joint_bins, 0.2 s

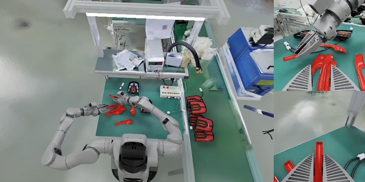R joints -35 -17 -54 -103 41 -56 -1, 529 226 71, 39 68 -61, 86 -50 -1, 20. L joints 119 61 -36 -114 -39 13 -54, 402 264 110, 44 -70 -55, -85 -53 0, 45. Camera -165 -12 1384, 51 2 -86, 5 -100 1

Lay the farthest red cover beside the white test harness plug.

132 114 127 119 129 131 143 0 117 140 139 134 125 126 124 97
